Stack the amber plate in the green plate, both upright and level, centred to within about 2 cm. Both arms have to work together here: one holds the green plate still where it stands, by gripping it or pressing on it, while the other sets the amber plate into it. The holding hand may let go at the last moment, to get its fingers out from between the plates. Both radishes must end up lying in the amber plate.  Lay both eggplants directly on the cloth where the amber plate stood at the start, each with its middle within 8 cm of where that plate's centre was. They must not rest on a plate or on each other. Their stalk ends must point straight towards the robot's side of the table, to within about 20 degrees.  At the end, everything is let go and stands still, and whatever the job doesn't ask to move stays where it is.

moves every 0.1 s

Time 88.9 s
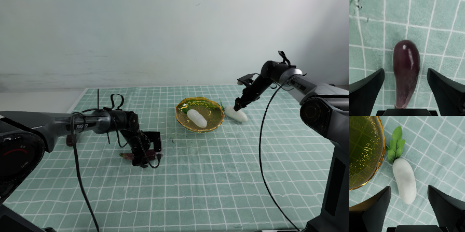C545 R578616374488597523583497556070 L464633314507600499515498401081

R500498502
R500499502
hold
hold
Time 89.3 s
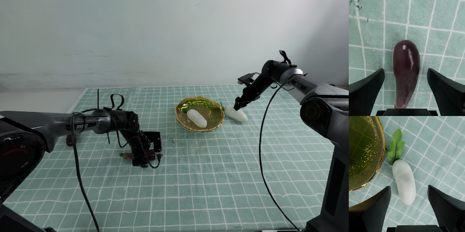C545 R578615375487596524583498556070 L464633314507600499515498401081

hold
hold
R500500499500500500523 L500500500500500500460
R500500499500500500523 L500500500500500500460
R500500499500500500511 L500500500500500500460
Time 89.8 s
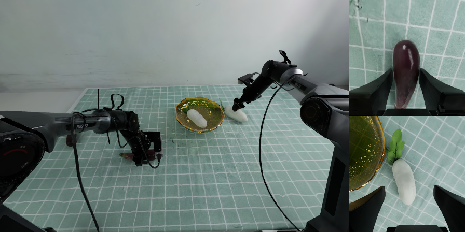C545 R578616375487596524583498556092 L464633314507600499515498401045

L500500500500500500460
L500500500500500500460
L499500500500500500460
L500500500500500500460
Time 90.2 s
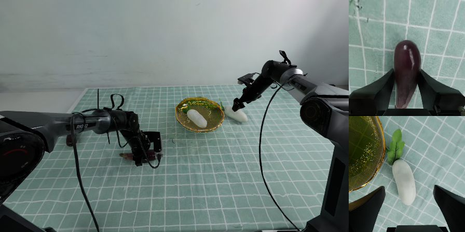C545 R578616375487596524583497556092 L464633314507600499515498401041

L500494500
L500489500
R500500500 L499475502500499500490
R500500500500499500500 L500460504500497500490
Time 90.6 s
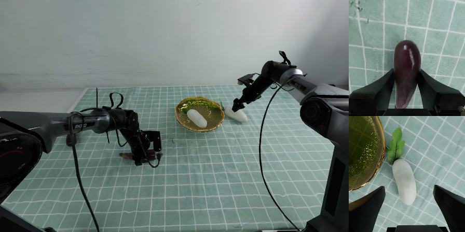C545 R578616375487596523583498556092 L465630314507600499515497401041

L500465505
R500502499499498500500 L497469510501491501490
R500503499 L495473515501486502490
R500504498499498500500 L494475522501480502490
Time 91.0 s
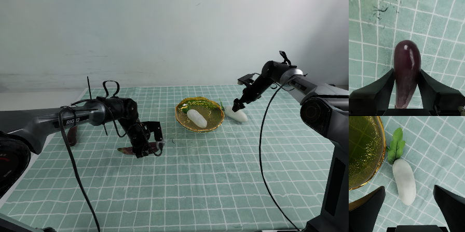C545 R578616375486596523582498557092 L466622316507600499522497402041

R499506498498497500500 L493478526501477502490
R498508497498496500500 L492483527500475502490
R498510497497496500500 L492487526499474502490
R498513497497497500500 L492490526499474502490
